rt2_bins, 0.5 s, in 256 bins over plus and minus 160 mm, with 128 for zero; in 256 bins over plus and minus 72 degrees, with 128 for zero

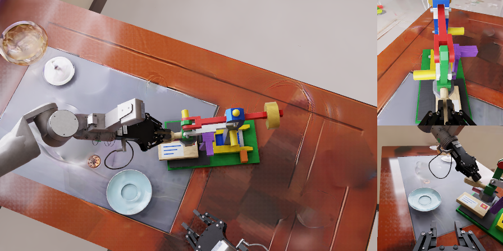R 233 -16 129, 37 86 -34, 93 -36 11, 30. L 407 116 115, 37 -78 -51, -90 -43 0, 6. Camera 149 -37 1093, 29 11 -95, 35 -94 0

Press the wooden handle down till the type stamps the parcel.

0 128 128 128 128 128 128 148 130 123 163 128 128 128 235
